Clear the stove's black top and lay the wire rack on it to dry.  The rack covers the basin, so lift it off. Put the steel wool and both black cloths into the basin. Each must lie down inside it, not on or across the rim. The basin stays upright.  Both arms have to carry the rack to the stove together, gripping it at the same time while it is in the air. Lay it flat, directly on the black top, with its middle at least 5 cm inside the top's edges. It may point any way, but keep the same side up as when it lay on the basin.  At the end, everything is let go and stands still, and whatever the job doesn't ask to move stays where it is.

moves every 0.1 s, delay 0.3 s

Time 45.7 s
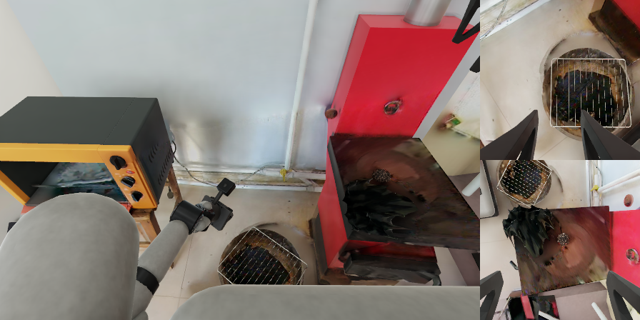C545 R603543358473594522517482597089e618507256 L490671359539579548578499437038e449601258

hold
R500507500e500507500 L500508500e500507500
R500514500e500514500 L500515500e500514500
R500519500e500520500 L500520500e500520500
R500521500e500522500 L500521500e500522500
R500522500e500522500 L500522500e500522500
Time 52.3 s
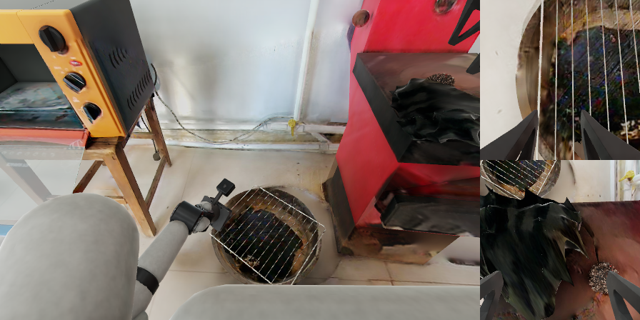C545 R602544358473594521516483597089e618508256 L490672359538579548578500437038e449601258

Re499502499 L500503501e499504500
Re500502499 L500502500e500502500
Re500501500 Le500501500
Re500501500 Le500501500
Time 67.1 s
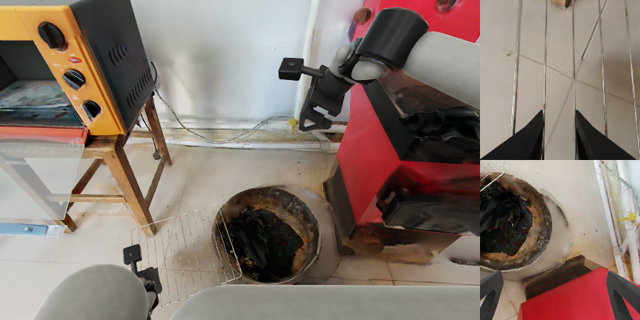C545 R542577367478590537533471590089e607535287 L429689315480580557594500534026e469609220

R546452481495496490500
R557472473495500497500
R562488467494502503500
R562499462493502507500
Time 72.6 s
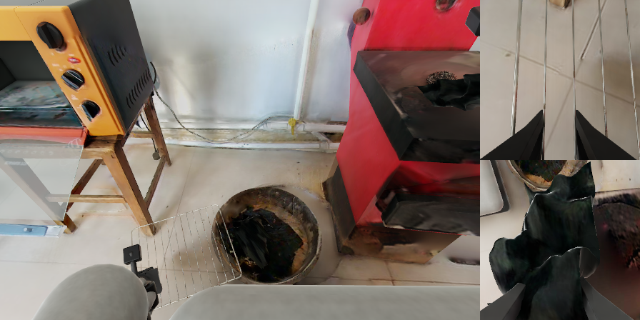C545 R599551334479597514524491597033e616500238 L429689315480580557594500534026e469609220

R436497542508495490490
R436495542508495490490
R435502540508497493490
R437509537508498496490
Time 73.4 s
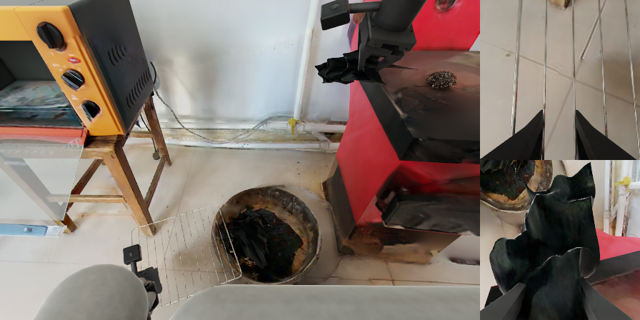C545 R558553362496595530520472594033e608510276 L429689315480580557594500534026e469609220

R475572500503508519490
R477576497502508518490
R480575496500509517490
R482572496499511516490
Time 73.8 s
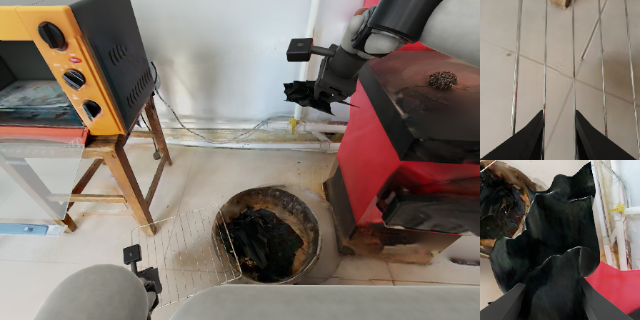C545 R545574369480589540535468588033e607533286 L429689315480580557594500534026e469609220

R487571495498513514490
R488570493497514513490
R495569493495516510490
R500569493494517508490
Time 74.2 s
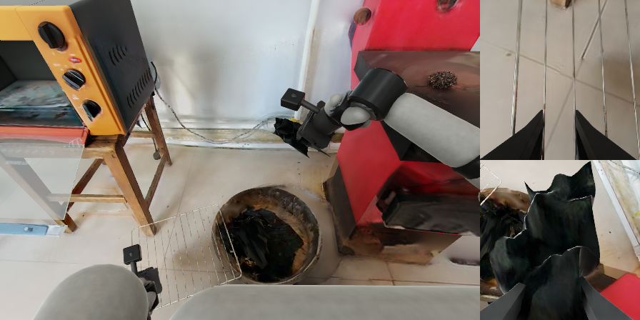C545 R539607368468583545557479580033e604567282 L429689315480580557594500534026e469609220

R502567493493518507490
R504566494493518506490
R505566494493518505490
R505566494493519505490
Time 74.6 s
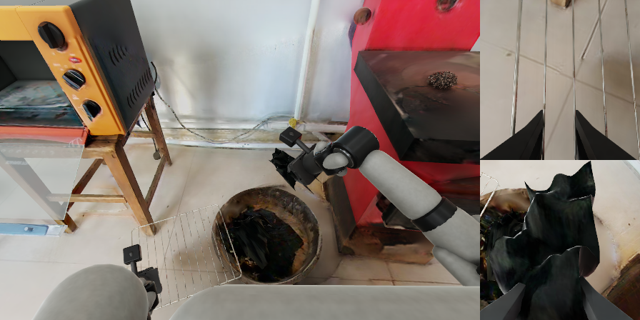C545 R540634364468584544576494565033e595588273 L429689315480580557594500534026e469609220

R504564496494516504490
R501562497496513504490
R500556500499508502490
R500553502500504500490
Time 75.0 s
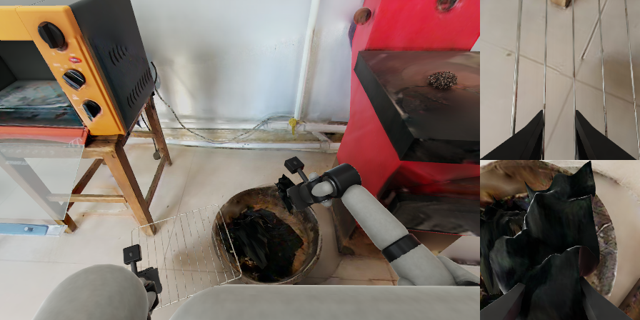C545 R543662360473587541589507545032e583599267 L429689315480580557594500534026e469609220

R499543504
R498533506
R499522511503500500490
R497518511504499500490
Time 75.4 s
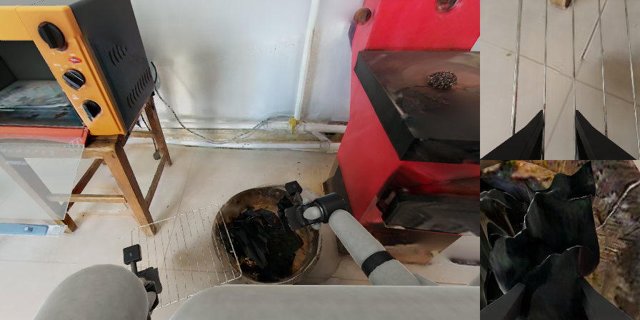C545 R544687357475589538592510537032e575602268 L429689315480580557594500534026e469609220

R497511509503499500534
R498504506502500500534
R498497509503500500530
R499495509503499500510
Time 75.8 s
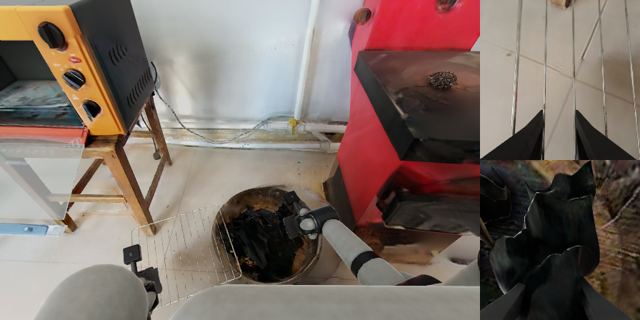C545 R544696358475588539592509537035e571602272 L429689315480580557594500534026e469609220

R500497506
R501497506
R501497506
R501498504
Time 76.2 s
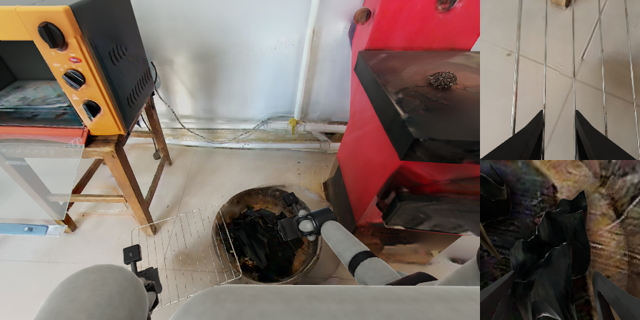C545 R543696359474588540592510537065e570601272 L429689315480580557594500534026e469609220

R501499502
hold
hold
R500482501
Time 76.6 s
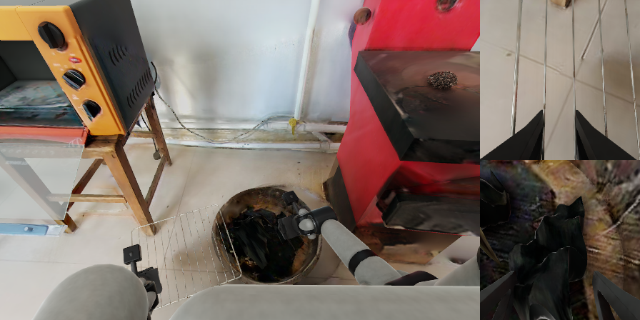C545 R543695360475588541592509538065e570601272 L429689315480580557594500534026e469609220

R500464500
R500451500
R501453496500498498500
R498451493501493497525
R495445497503489496525
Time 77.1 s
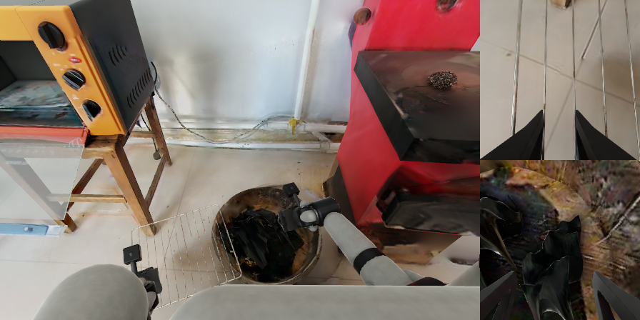C545 R542683363474586543592509538065e574602270 L429689315480580557594500534026e469609220

R495440501505486495515
R495436505507484495500
R494435505507483495500
R495437503507483495500
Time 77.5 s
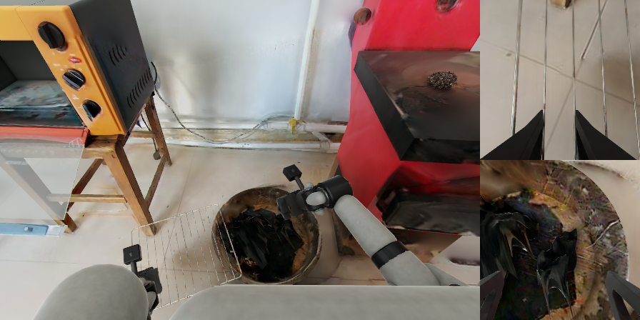C545 R541658364473585545587502549089e584598268 L429689315480580557594500534026e469609220

R494436503507483495500
R495436504507483494500
R498437503505484492500
R501436502504485491500
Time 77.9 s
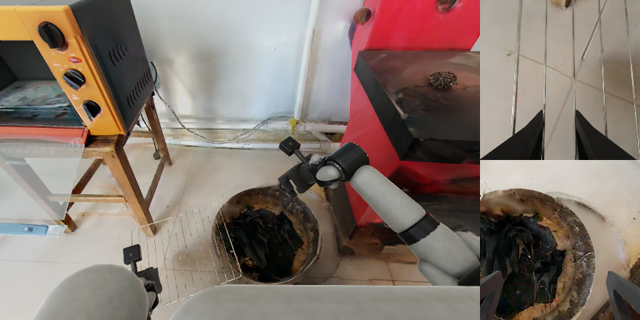C545 R538631367467581548573490568089e595587274 L429689315480580557594500534026e469609220

R505435502502486489500
R508435500501487488500
R513434499500488486500
R517434498499490484500
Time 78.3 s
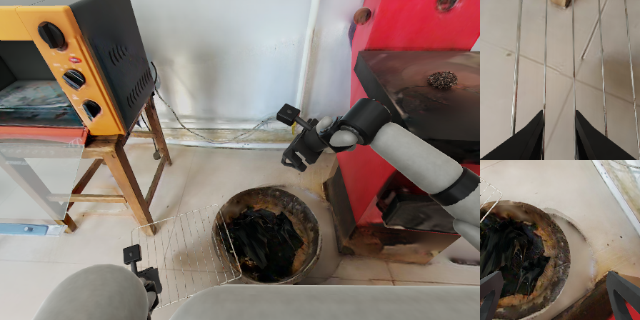C545 R537608369465581547557479579089e603570282 L429689315480580557594500534026e469609220

R522435498497492481500
R527435498496494480500
R532433500497495481500
R532432501498495482500
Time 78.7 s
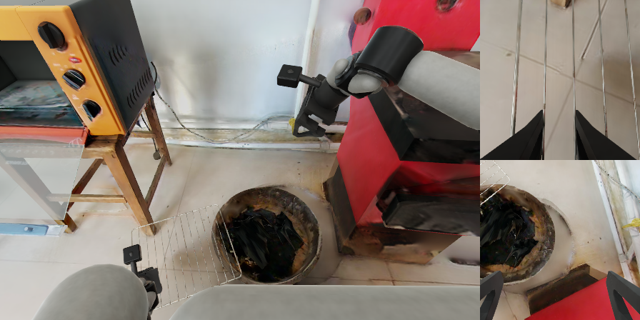C545 R541579367475589538534472590089e607538287 L429689315480580557594500534026e469609220

R544446502497500488500
R553458503497505495500
R567480506497512504500
R571493507497515510500
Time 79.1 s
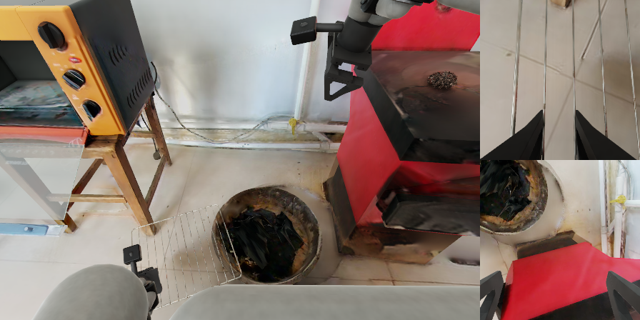C545 R552554367494595532521470593089e605513282 L429689315480580557594500534026e469609220

R571503507497517514500
R570509506496518514500
R569510506497517514500
R568508507497517515500
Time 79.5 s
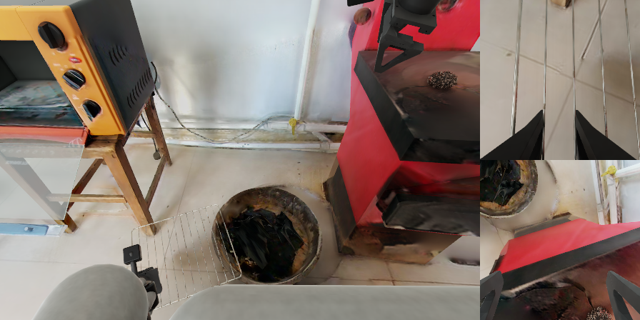C545 R579547370489595530540476589089e610509274 L429689315480580557594500534026e469609220

R568507507497517515500
R566507506497517515500
R553507505497513513500
R542506505498510511500
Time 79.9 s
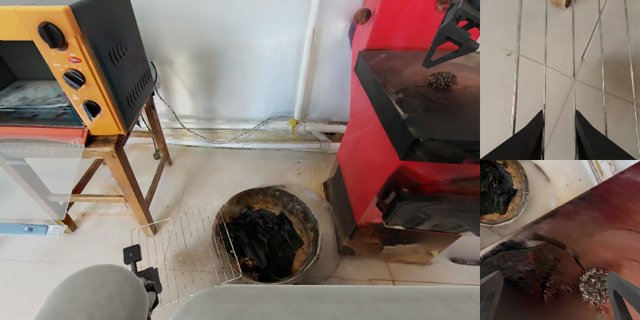C545 R607548374478592532563488577089e614512271 L429689315480580557594500534026e469609220

R516506504499504506500
R500506502
R494504502
R496503501
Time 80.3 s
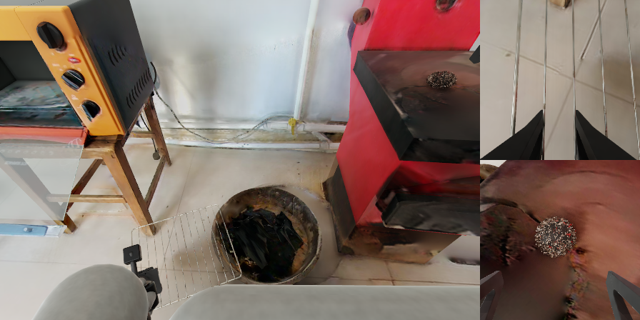C545 R627549374471589534576500565089e614514273 L429689315480580557594500534026e469609220

R497503500
R498503500
R498503500
R499502500
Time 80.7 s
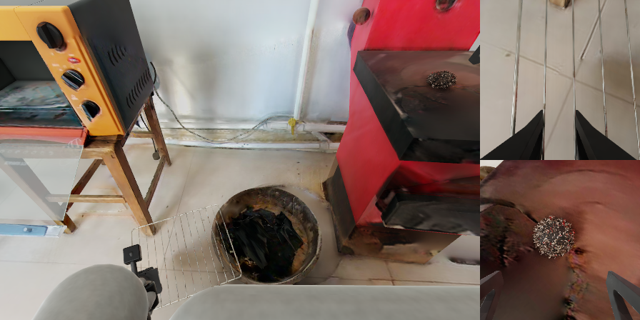C545 R626549375471589534576500565089e614515274 L429689315480580557594500534026e469609220

hold
hold
hold
hold
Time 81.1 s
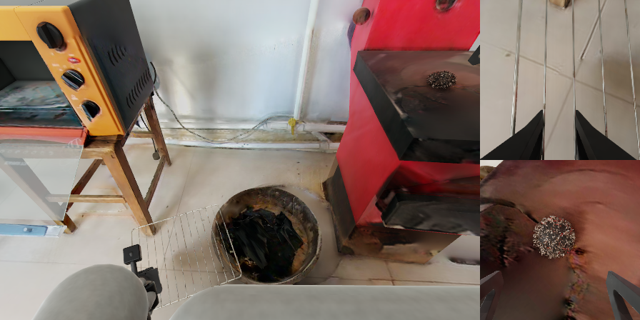C545 R626550375470589534575500566089e614515275 L429689315480580557594500534026e469609220

R494514504
R489528509500501499500
R487535511
R489532509
R491528508
R492527508
R495518505499500500460
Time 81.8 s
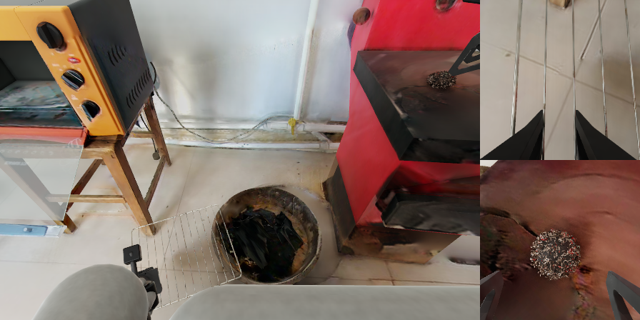C545 R622558378471589534575499566089e614518276 L429689315480580557594500534026e469609220

R497508502499500500460
R501501501500500500460
R502499500501501499460
R502500500501501499461
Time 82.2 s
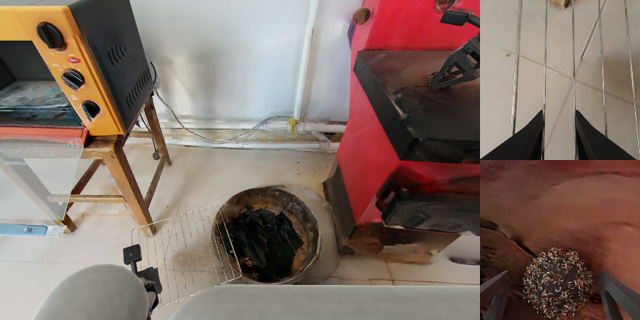C545 R618566381470590533575501566055e613522278 L429689315480580557594500534026e469609220

R503500500500501499465
R501501500500500500465
R501500500500500500465
R501485500
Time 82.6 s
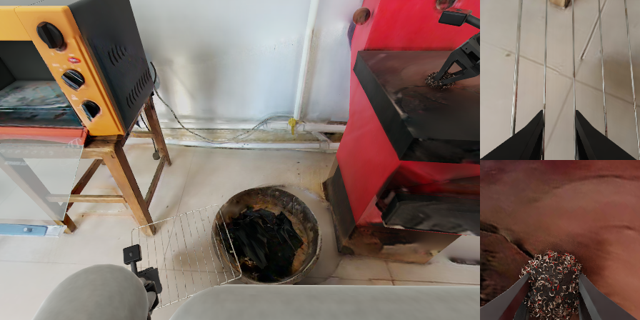C545 R618566381470589533575500566036e613522279 L429689315480580557594500534026e469609220

R500471500
R501462501
R499464501
R498481501
R499494501
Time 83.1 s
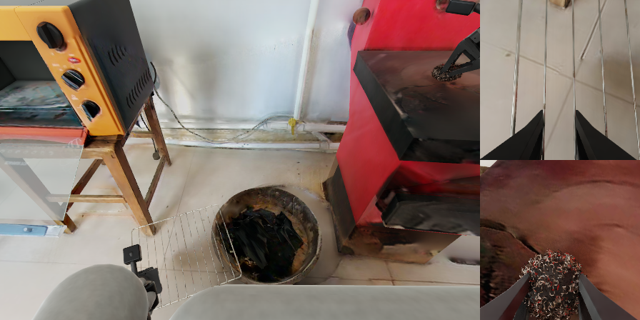C545 R619557381471590533575500566036e612519279 L429689315480580557594500534026e469609220

hold
R500503500
R500503499
R500503499
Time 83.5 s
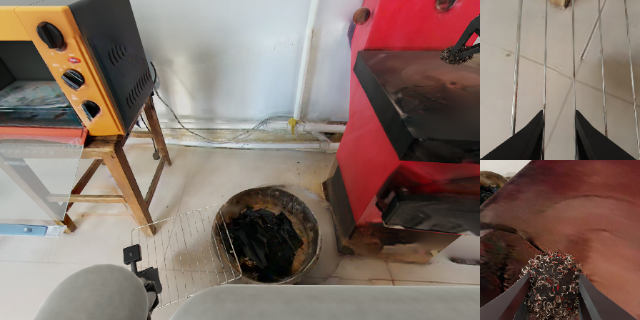C545 R619552381471589534575499567036e611516279 L429689315480580557594500534026e469609220

R500503500
hold
hold
hold
hold
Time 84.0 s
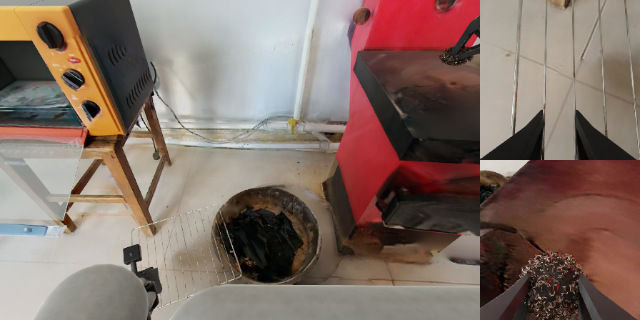C545 R619552381471590533575499566036e611516279 L429689315480580557594500534026e469609220

R482500495500496496490
R464500491501491491490
R445498488502485487490
R441495486503483486490
R440493484503483485490
R442493484503484485490
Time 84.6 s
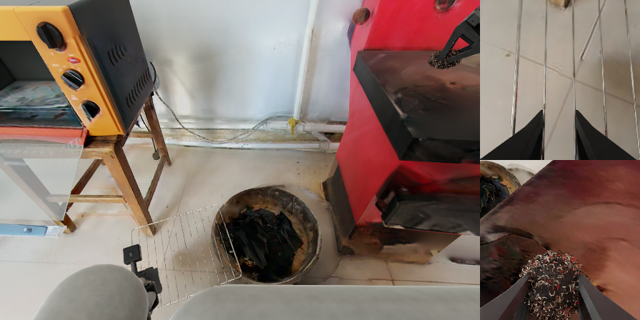C545 R609554379475592531569494573036e612516277 L429689315480580557594500534026e469609220

R440494486503484485490
R439494487504483485490
R432501487504483487490
R432507487504484490490
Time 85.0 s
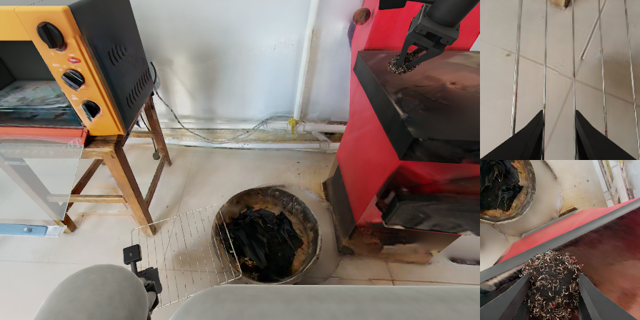C545 R582553372489596527545480587036e610512276 L429689315479580557594500534026e469609220

R441526492505491498490
R449542496506496506490
R462561498504502515490
R470569499503506520490
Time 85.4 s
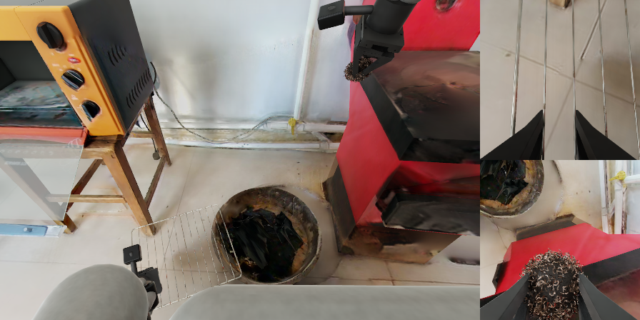C545 R559555368496595531526471592036e606512280 L429689315479580557594500534026e469609220

R477572497502509520490
R478575492500509519490
R479573487499509517490
R482571484498511516490
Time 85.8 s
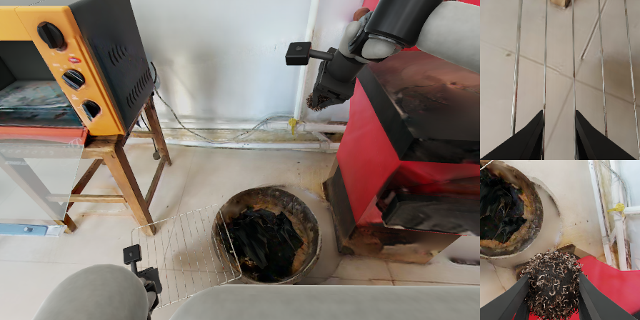C545 R545579369479588542538468587036e607537286 L429689315479580557594500534026e469609220

R486569477496513513490
R489567473494514511490
R493564468492514509490e486553468
R497562466491515507490e486545466
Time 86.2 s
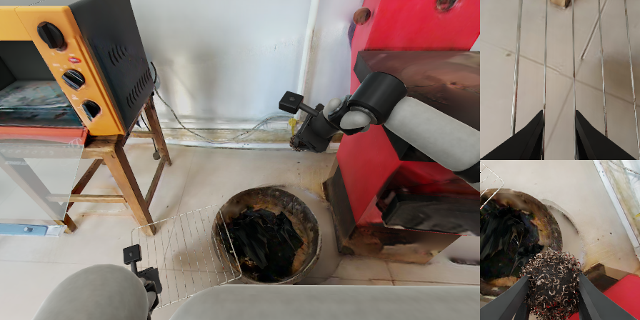C545 R539607364469583545557478579036e605568281 L429689315479580557594500534026e469609220

R501560465491516505490
R501559465490516505490
R501561462489516505490
R500560463489516505490
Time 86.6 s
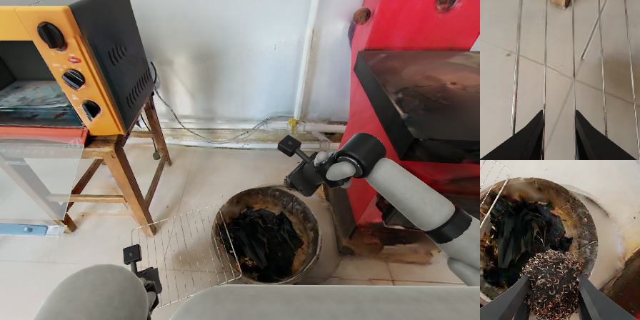C545 R538629353470585543572491569036e600586269 L429689315479580557594500534026e469609220

R501561464489516505490
R501559466491516505490
R499559474492515504490
R497560479493513504490e468517477
